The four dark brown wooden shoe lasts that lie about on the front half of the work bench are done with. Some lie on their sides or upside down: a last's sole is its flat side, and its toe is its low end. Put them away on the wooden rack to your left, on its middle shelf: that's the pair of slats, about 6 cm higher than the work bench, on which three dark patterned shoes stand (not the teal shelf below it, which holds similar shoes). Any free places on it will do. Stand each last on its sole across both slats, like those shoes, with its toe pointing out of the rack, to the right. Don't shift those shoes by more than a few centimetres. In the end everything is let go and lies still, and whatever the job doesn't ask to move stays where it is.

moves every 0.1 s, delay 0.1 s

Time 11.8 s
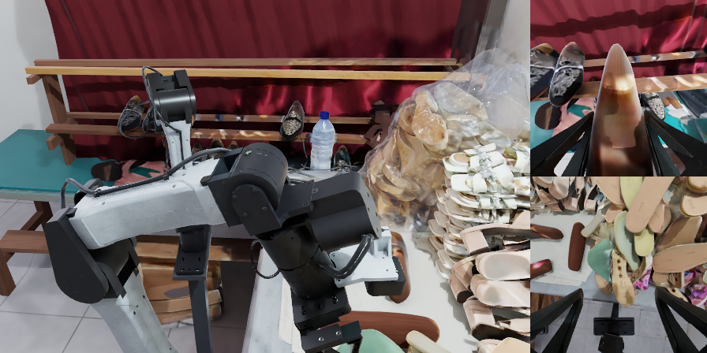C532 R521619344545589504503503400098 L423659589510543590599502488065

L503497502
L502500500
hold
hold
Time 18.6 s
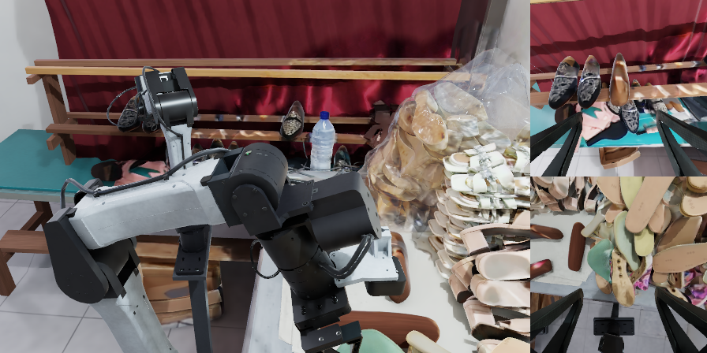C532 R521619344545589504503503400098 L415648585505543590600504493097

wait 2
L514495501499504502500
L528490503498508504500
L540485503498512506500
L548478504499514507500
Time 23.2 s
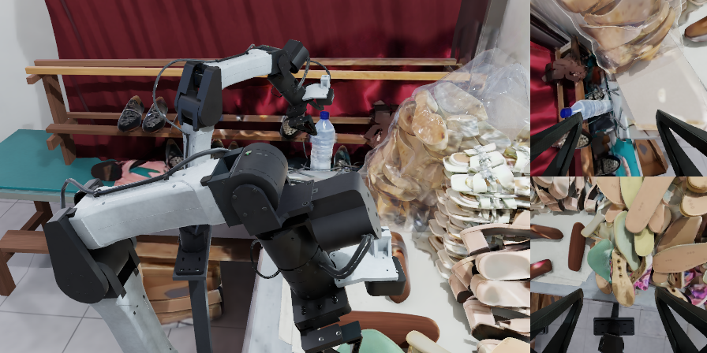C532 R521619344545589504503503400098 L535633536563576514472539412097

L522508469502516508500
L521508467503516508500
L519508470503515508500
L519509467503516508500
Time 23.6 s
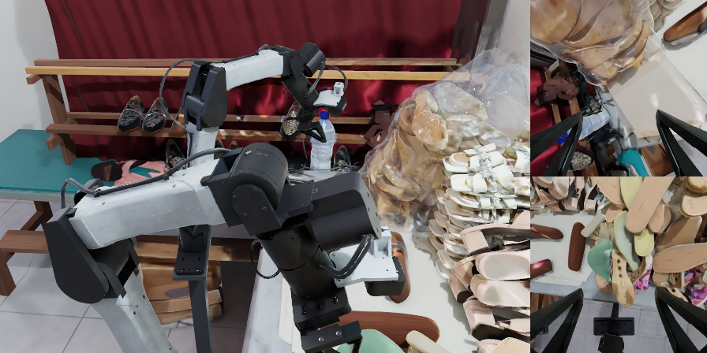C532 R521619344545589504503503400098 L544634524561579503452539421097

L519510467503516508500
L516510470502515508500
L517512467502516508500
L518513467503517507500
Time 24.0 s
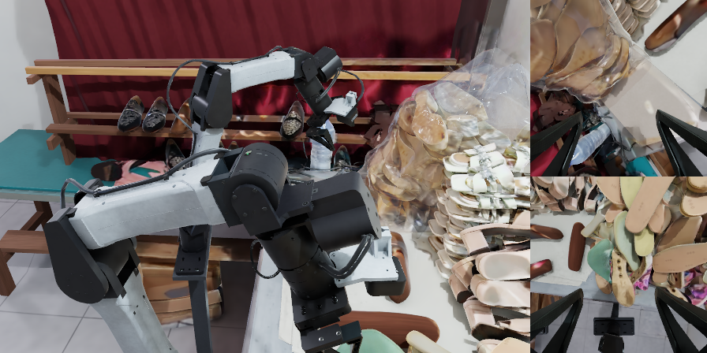C532 R521619344545589504503503400098 L549635514558582496439539431097

L516514469503515507500
L519516467503516507500
L520518468503516507500
L520519470503516507500
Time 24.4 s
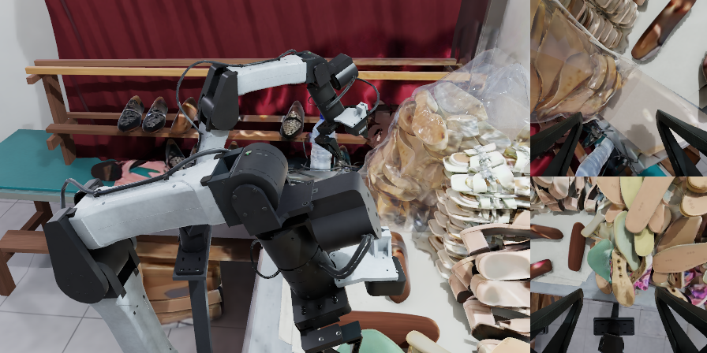C532 R521619344545589504503503400098 L555637503553584488427538444097

L519521467504516507500
L519522467504516507500
L519522466504516506500
L518522465504516506500
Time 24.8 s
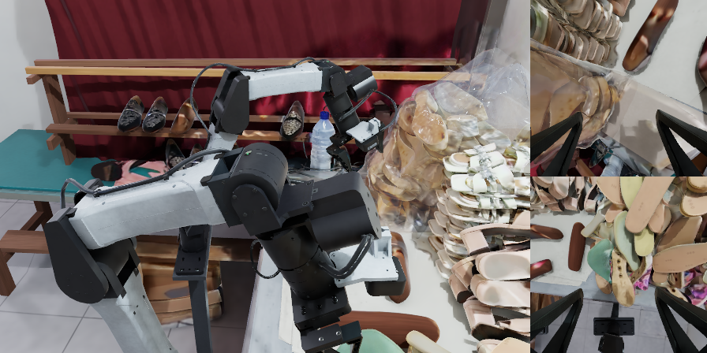C532 R521619344545589504503503400098 L562642492547586482416537459097

L516524464504516506500
L515524463504516506500
L514524462504516506500
L512525462504516506500
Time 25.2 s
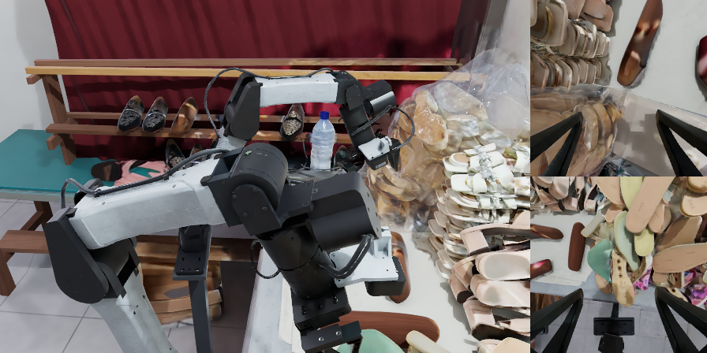C532 R521619344545589504503503400098 L568648478540588476409535478097

L511525461504516506500
L508526462504516506500
L507524464504515506500
L504523469504513506500
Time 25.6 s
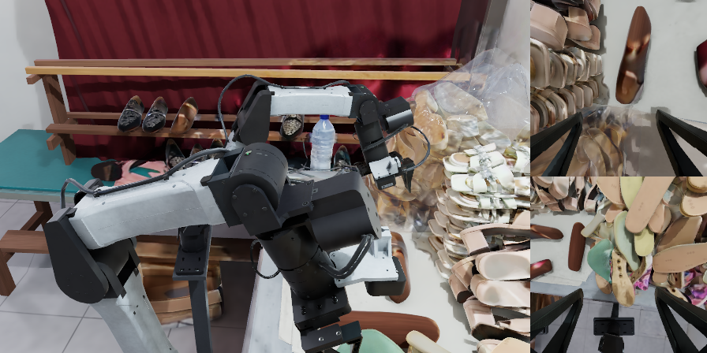C532 R521619344545589504503503400098 L572654466533590472406533495097

L503520476504511505500
L500518481504508505500
L499516484503507505500
L499515486503506505500
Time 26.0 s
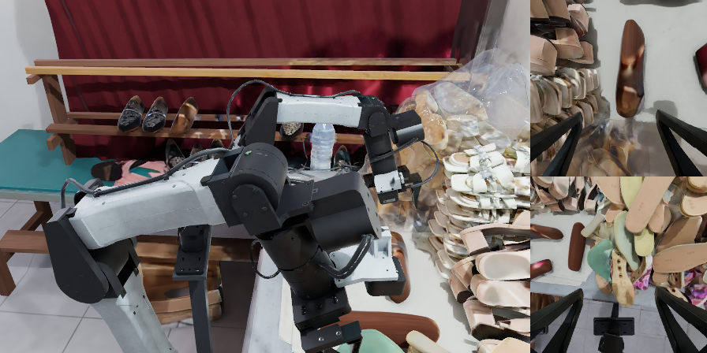C532 R521619344545589504503503400098 L573657459529591470406532506097

L499514488502505505500
L499514489502504505500
L498514490502503505500
L498514489502504505500
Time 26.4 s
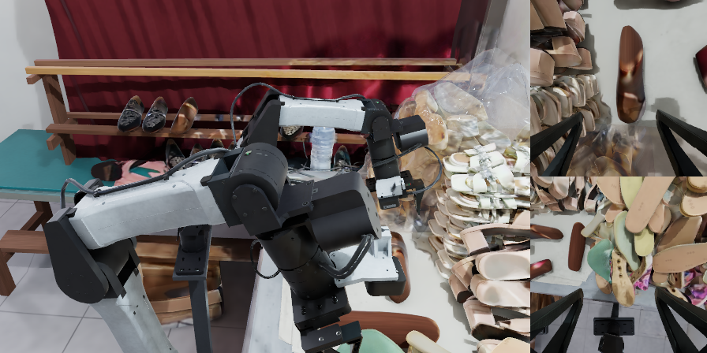C532 R521619344545589504503503400098 L574658456528591470406532510097

L498515489502504505500
L498514492502503505500
L498513495502501505500
L498511497502501504500
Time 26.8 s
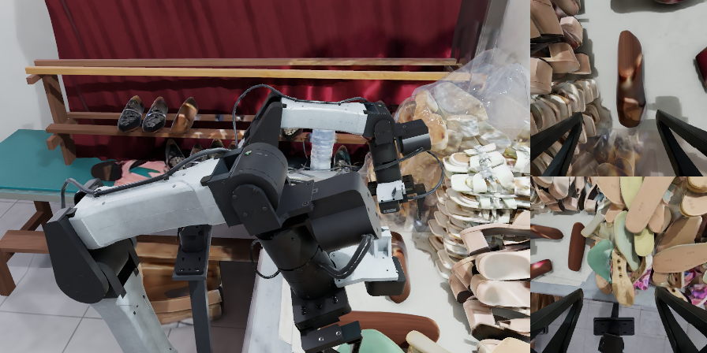C532 R521619344545589504503503400098 L574659454526591469406531513097

L498510497502500504500
L498510497502500504500
L498510497502500504500
L498509497502501504500
L498506499501500503500
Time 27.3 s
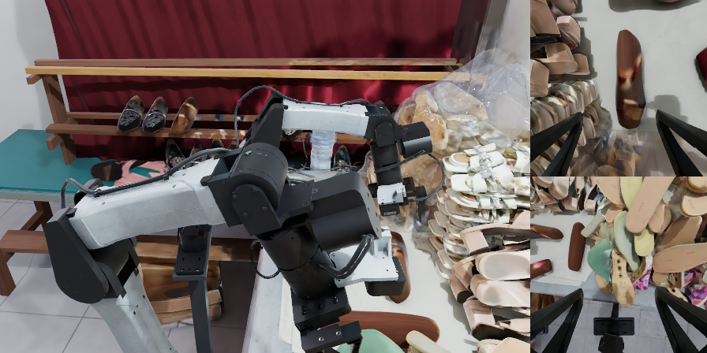C532 R521619344545589504503503400098 L574661453525592470406530514097

L498502500
L498500501
hold
hold
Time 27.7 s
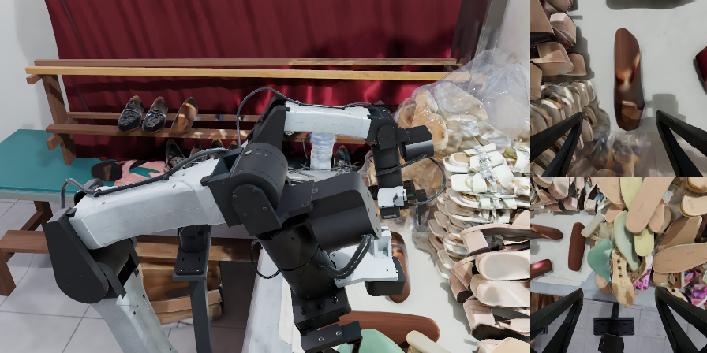C532 R521619344545589504503503400098 L574662453523593471405528514097

hold
L499514497
L499528494
L499526495
L504522492500500496495
L510521491500500492495
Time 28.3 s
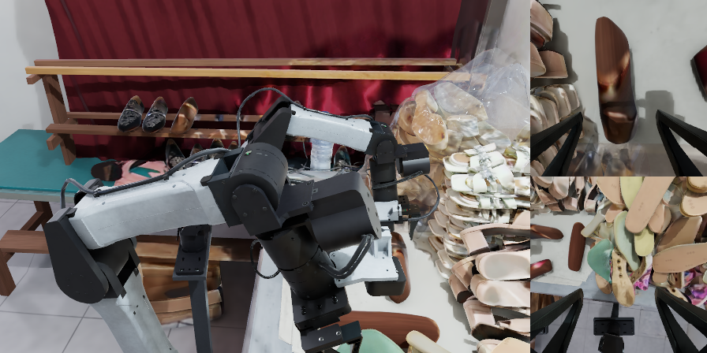C532 R521619344545589504503503400098 L571672452517594471404522514096

L507521492500500493500
L509519492500500493500
L515514492499499492500
L515514492499499493500
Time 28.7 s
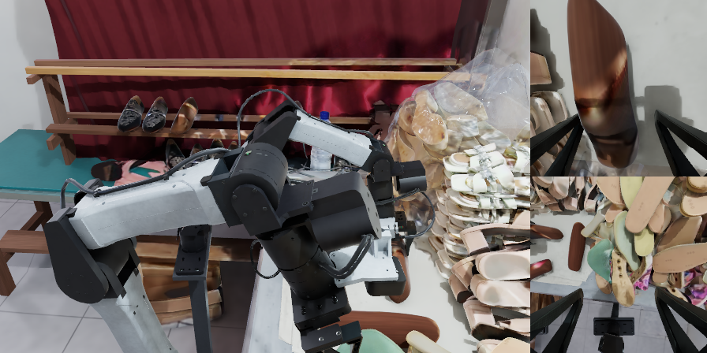C532 R521619344545589504503503400098 L571683449519594471404524515093

L513518492500499495500
L509516494500500497500
L505514496
L502510499500499500485
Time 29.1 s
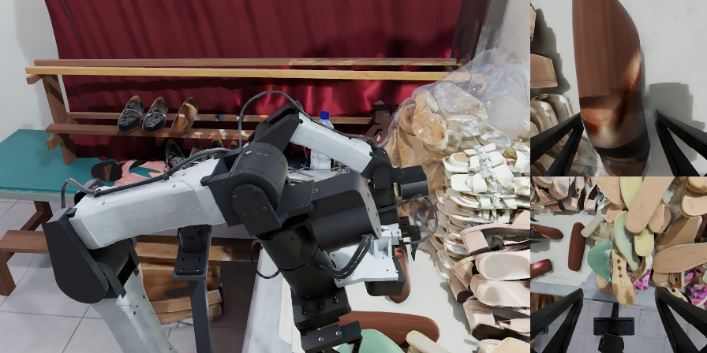C532 R521619344545589504503503400098 L574685447523593471405528515093

L501508500500499500485
L501507500500499500492
L501507499
L500506499
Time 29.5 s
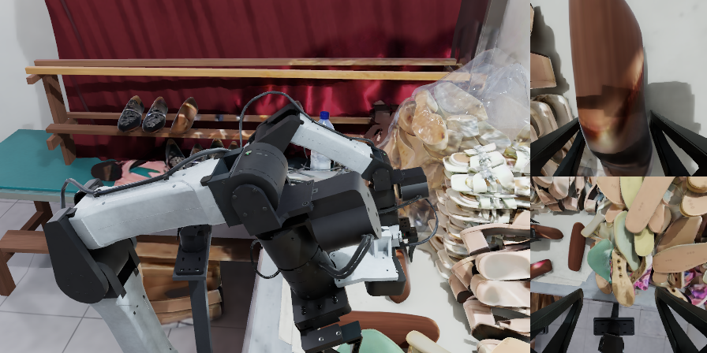C532 R521619344545589504503503400098 L574686447523593471405528515079

L500505499
L499503499500500500460
L500501499500500500460
L499500500500500500460
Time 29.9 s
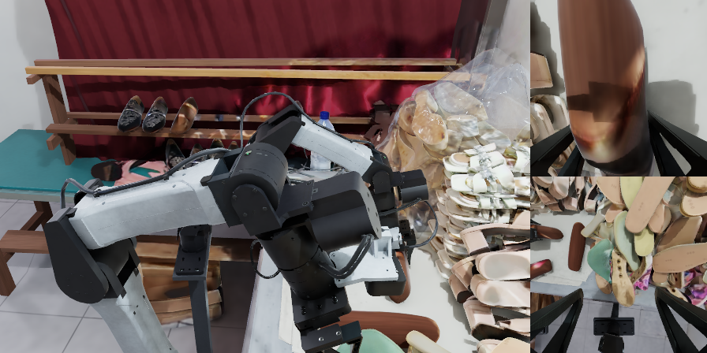C532 R521619344545589504503503400098 L574687447523593471405528514071

L499500500500500500460
L499500500500500500460
L499488499499497500490
L498476499499493500490
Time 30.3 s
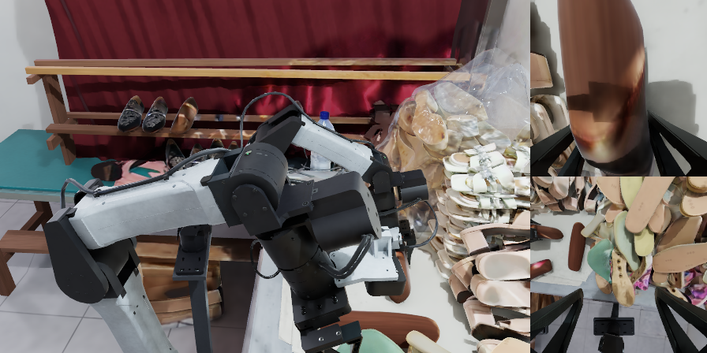C532 R521619344545589504503503400098 L574687447523593471405528514071

L497471498499486500490
L496466497499481500490
L495467497499476499490
L496467497499474497490
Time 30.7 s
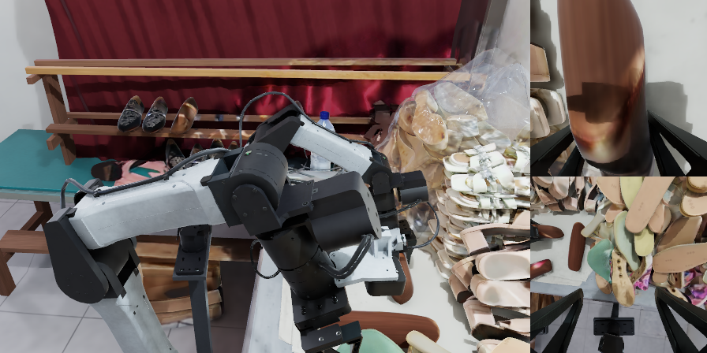C532 R521619344545589504503503400098 L572687447523594476403523500071

L499467497499473495490
L504467498499472493490
L509467498500472491490
L511467499500471490490
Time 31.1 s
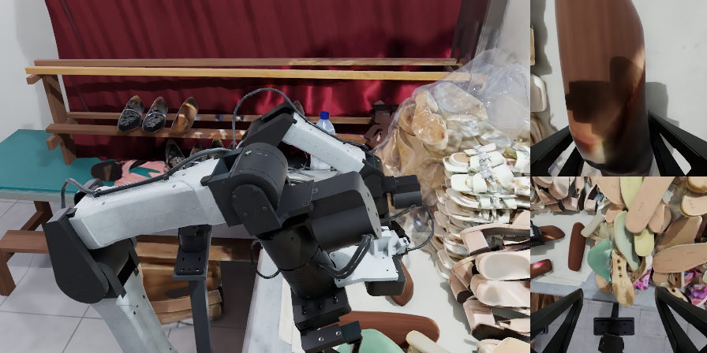C532 R521619344545589504503503400098 L568687445523596482404519479071

L513467500500470489490
L513467502501470489490
L512468502501471489490
L512469502501471489490
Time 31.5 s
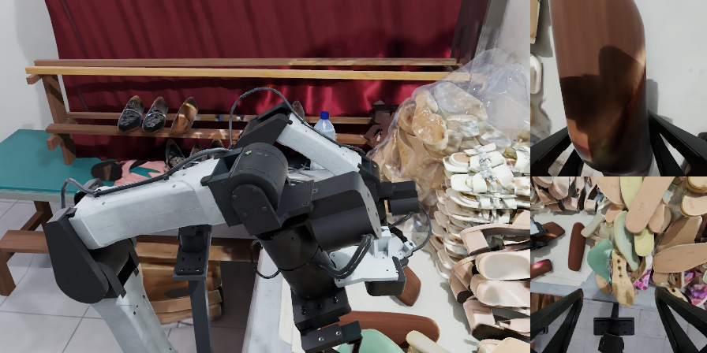C532 R521619344545589504503503400098 L566687443526596491413520456071

L512473503500477490490
L512477504500482490490
L513481505500488490490
L512485505499493491490
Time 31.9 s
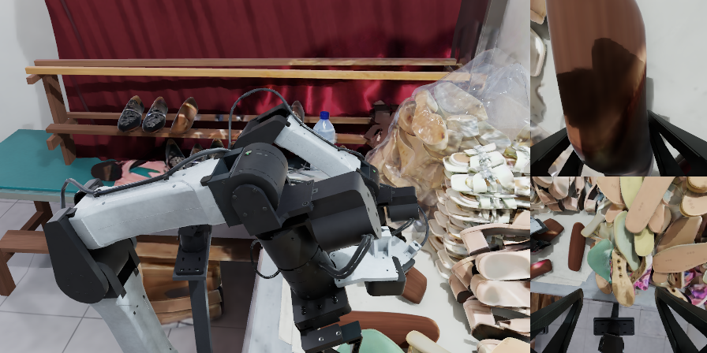C532 R521619344545589504503503400098 L566687443529596499423522440071

L511490505499495492490
L511494504499497493490
L511496503500498493490
L511498503500498494490
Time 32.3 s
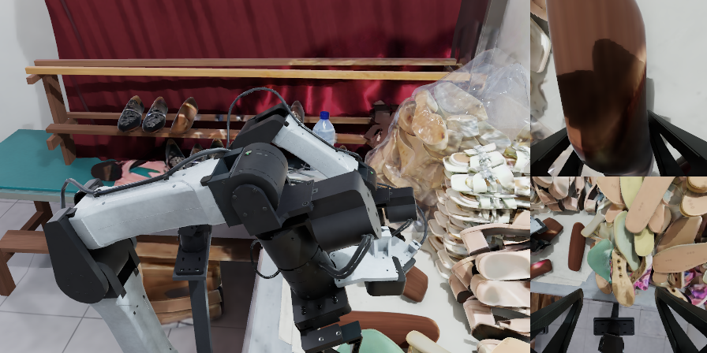C532 R521619344545589504503503400098 L567687443531595500426524437071

L511497502500499494490
L511497503499499495490
L510497503499499495514
L510497503499499495513
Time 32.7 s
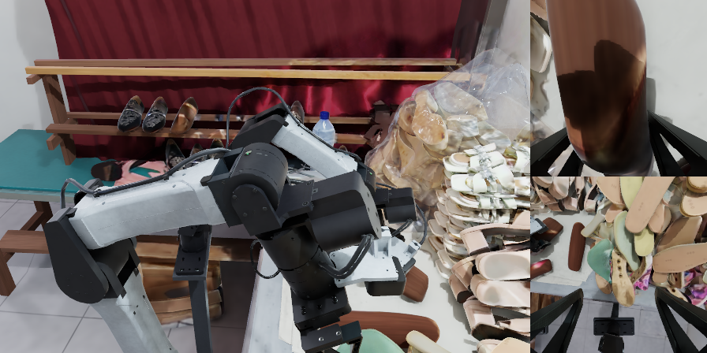C532 R521619344545589504503503400098 L567687443533595501427526437071

L510497503499499495512
L509495503499499496500
L508494503499499497500
L504496503
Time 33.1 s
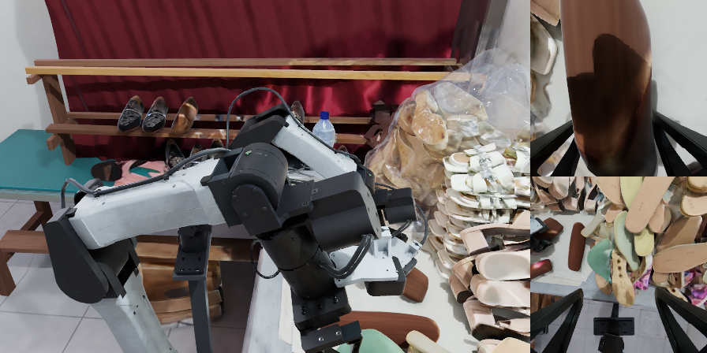C532 R521619344545589504503503400098 L568688443536593500428528437082

L500490502500500499510
L497484502500500499510
L494478503495501498511
L491472505491501496506
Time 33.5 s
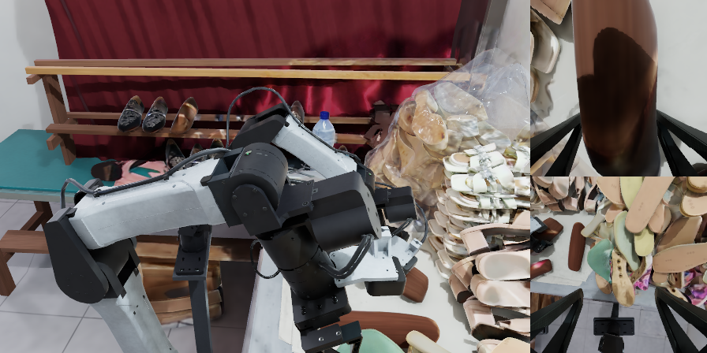C532 R521619344545589504503503400098 L569687444536593500428528436093

L488468507485503493500
L489466507480504490500
L492467505477506488500
L495468502476507487500
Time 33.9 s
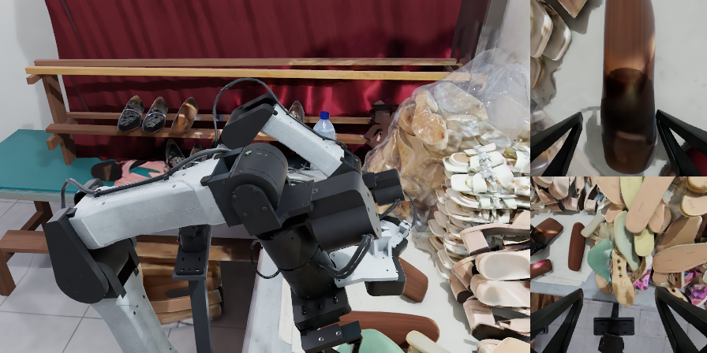C532 R521619344545589504503503400098 L564682449539591489431521431097

L496468500475508486500
L496467498475509485500
L495466497474509485500
L494464496474510484500
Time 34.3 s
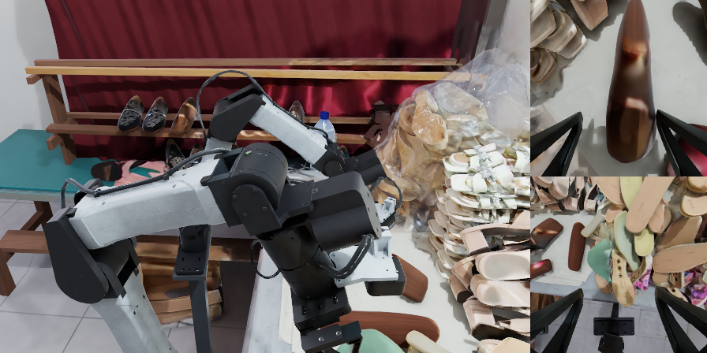C532 R521619344545589504503503400098 L562678454547583469432511427097

L494464496474510484500
L493463497474510484500
L493464496476510484500
L492464496478510485500
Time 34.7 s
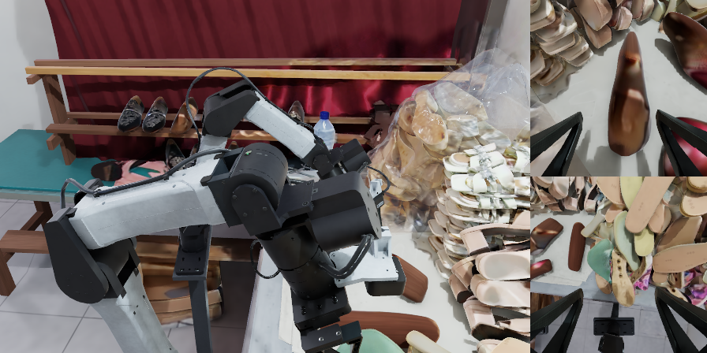C532 R521619344545589504503503400098 L559673458554568450432500427097

L494469491485509487500
L497473489490507490500
L498478488495506492500
L497482490496505494500
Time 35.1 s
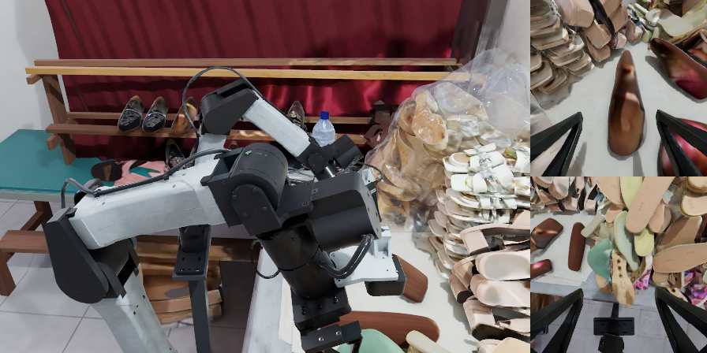C532 R521619344545589504503503400098 L559669458557556440429496430097

L497484491497504495500
L496485491498504496500
L497487493498503496500
L498492496499502498500
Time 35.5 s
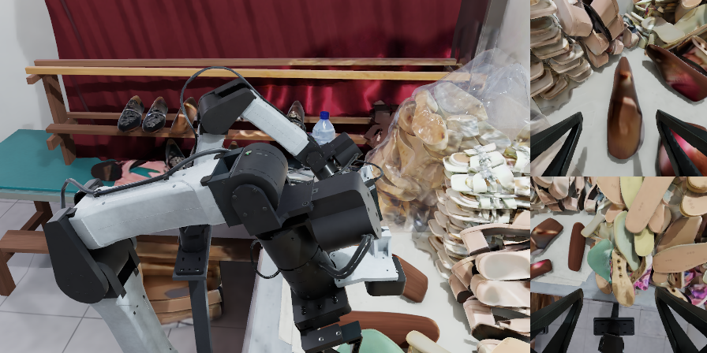C532 R521619344545589504503503400098 L558666457558552437427497431097

L499499498
L499502499
L499503500
L500503500
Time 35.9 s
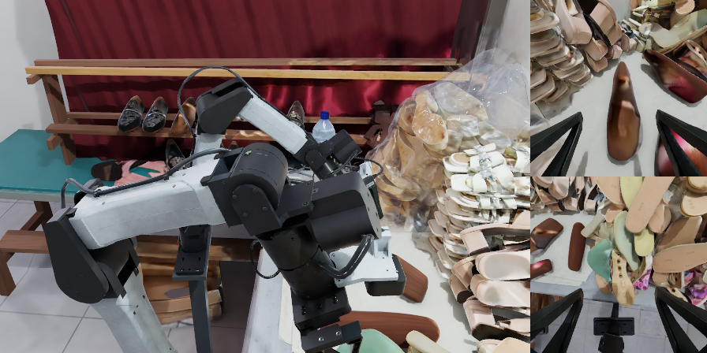C532 R521619344545589504503503400098 L558664457558551436427498432097

L499503500
L499503500
L500503500
L500503500
L500503500
L500502500
L500502500
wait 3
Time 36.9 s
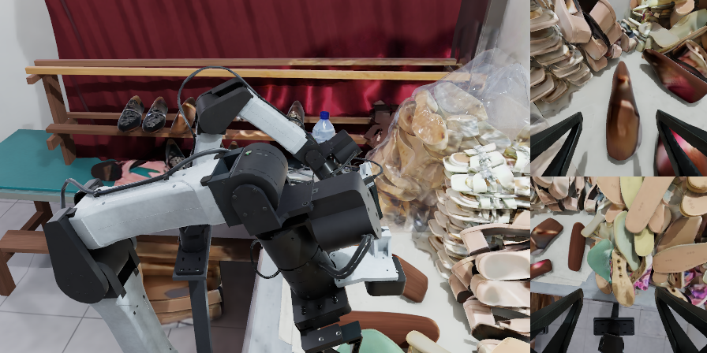C532 R521619344545589504503503400098 L558664456557551436427497432097

L506512493
L511522486501502500500
L516532480
L519537480501501500500
L517527487
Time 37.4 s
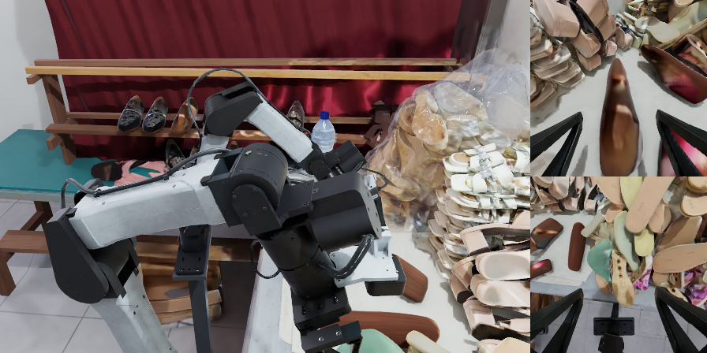C532 R521619344545589504503503400098 L560671451553552433424496436097

L519522490501499497500
L520521491501498496500
L519521491501498496500
L517519492501498497500
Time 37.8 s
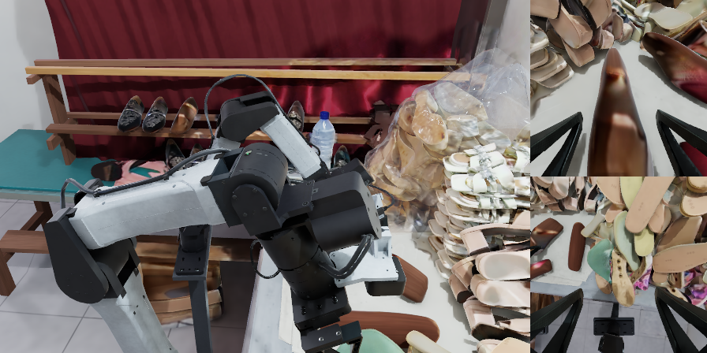C532 R521619344545589504503503400098 L563681445551553432422495437097

L514508498501497496500
L513500502501497496500
L511496504501497496482
L509497504500497497482
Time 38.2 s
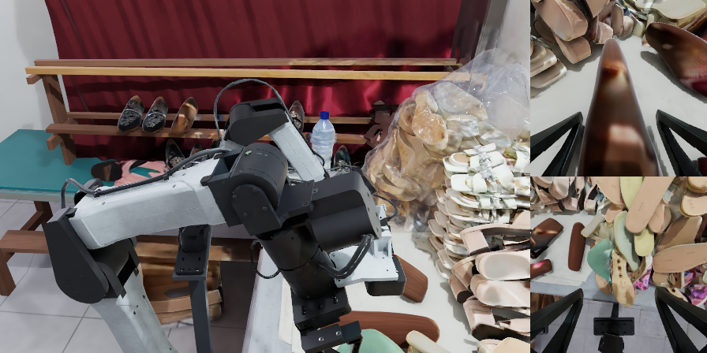C532 R521619344545589504503503400098 L565685443552553433422496437090

L508498504500497497490
L508498504500498498500
L506500503
L504501502
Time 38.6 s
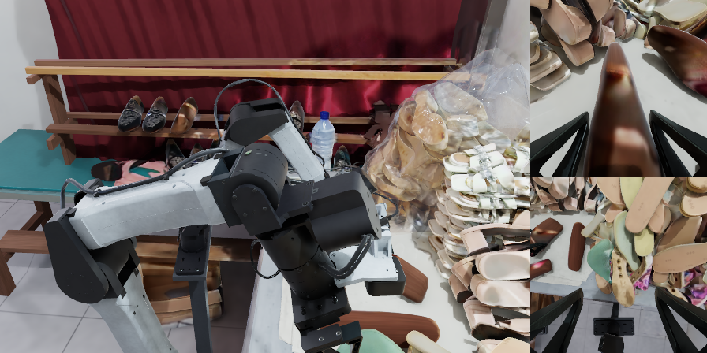C532 R521619344545589504503503400098 L566684443553552433423497436080

L503499502501499499460
L502499501501499499460
L502499501501500499460
L501500501501500499460
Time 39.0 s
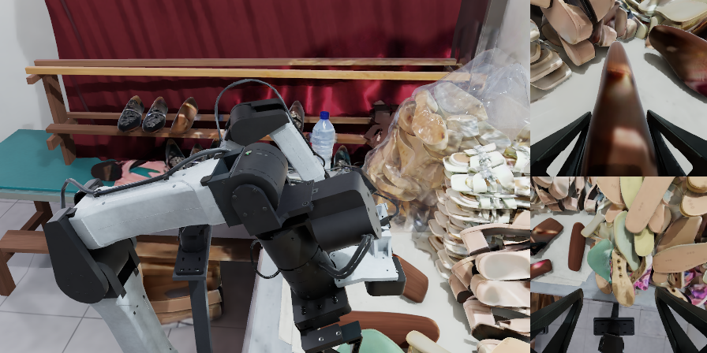C532 R521619344545589504503503400098 L566684444554552433423497436073

L502500502501500499460
L490488503501499499490
L478477505
L461466507501494500490
L449455509500491499490
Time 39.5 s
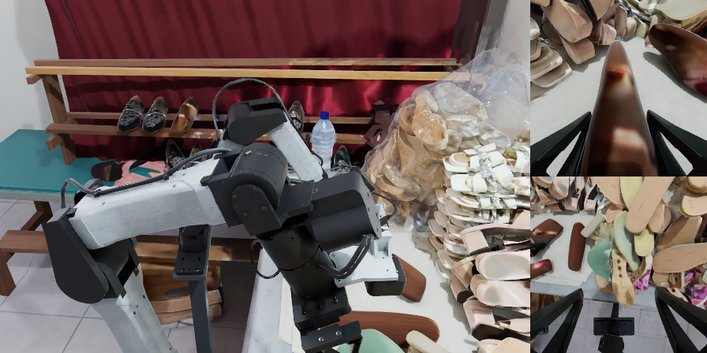C532 R521619344545589504503503400098 L563684444554554435425497434073

L446446510499488497490
L451439510497487493490
L452441510497485493490
L449447509497484495490
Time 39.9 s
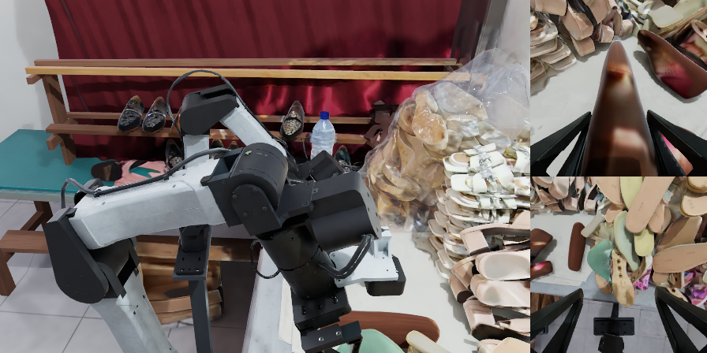C532 R521619344545589504503503400098 L543670448563556446436499424073

L451449509497485496490
L453450509497486497490
L462451507496490497490
L468454505496494499490
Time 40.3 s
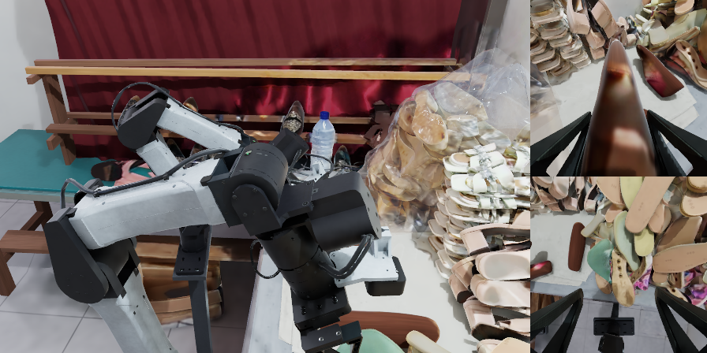C532 R521619344545589504503503400098 L530657451572554455447501416073

L480469502497497500490
L491475500498499498490
L498478498498501495490
L501477498498501493490
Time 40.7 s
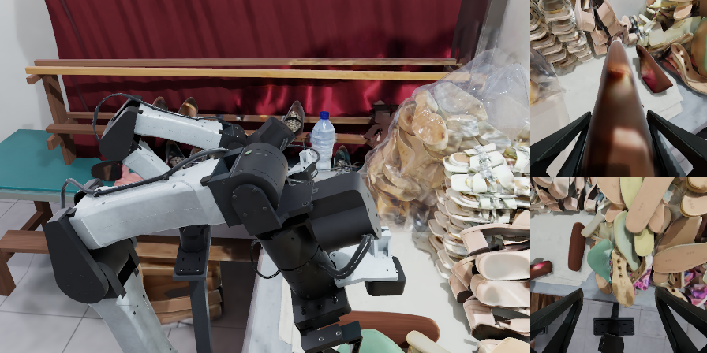C532 R521619344545589504503503400098 L523654453570558459451497413073

L504474498498502491490
L506472498498502489490
L506473497498502489490
L505478495498503491490
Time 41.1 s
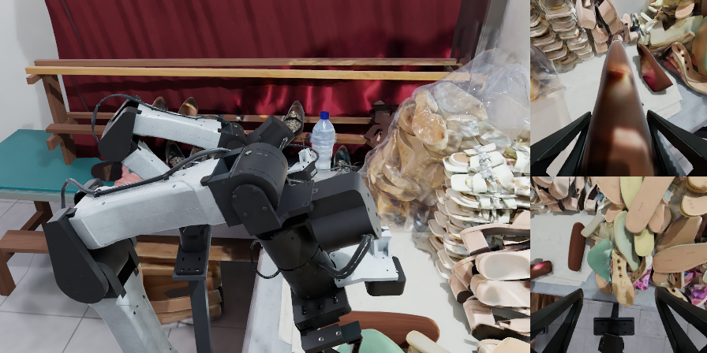C532 R521619344545589504503503400098 L522651453572557459452497412073

L504485495498503494490
L503492497499502497490
L502497498
hold
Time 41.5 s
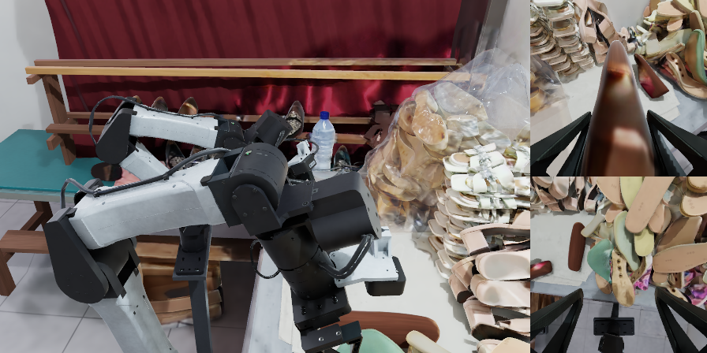C532 R521619344545589504503503400098 L523647452573552457450499413073

hold
hold
hold
hold
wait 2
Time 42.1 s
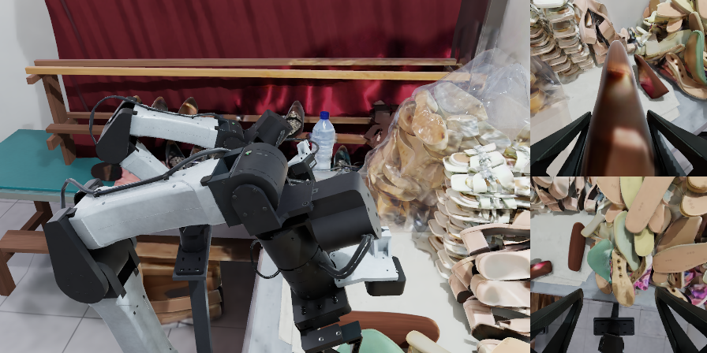C532 R521619344545589504503503400098 L524647452574552457450498413073

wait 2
L501501504500498500490
L506501512500495500490
L511500524501490499490
L517500540501484499490
L521499556501478498490
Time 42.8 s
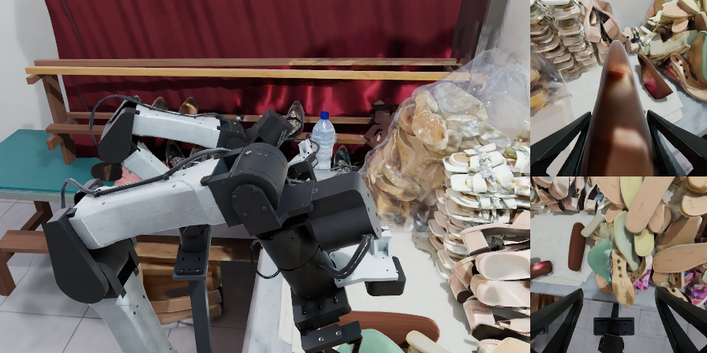C532 R521619344545589504503503400098 L525648456575552460454498411073

L523497572502473498490
L521497587503469497490
L515497599504465497490
L506498610504462497490
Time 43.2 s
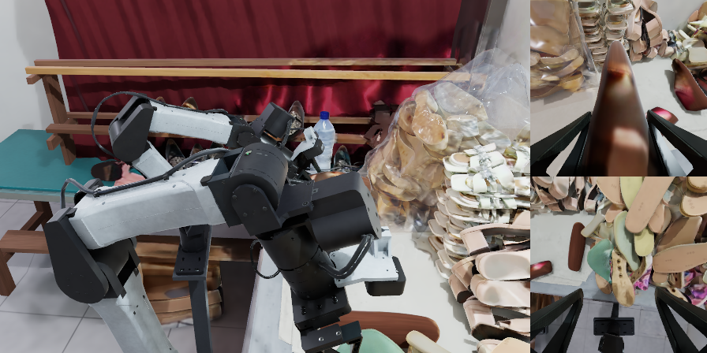C532 R521619344545589504503503400098 L532649483584552487486497401073

L494499618504460497490
L479499625505458497490
L463499628506456497490
L447499626506456497490
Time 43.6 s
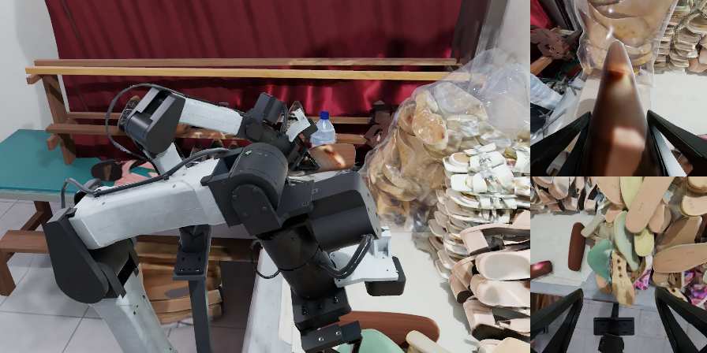C532 R521619344545589504503503400098 L526652522581552525531498405073

L432500621507456497490
L418500614507456497490
L407501603507457498490
L399501590508459498490
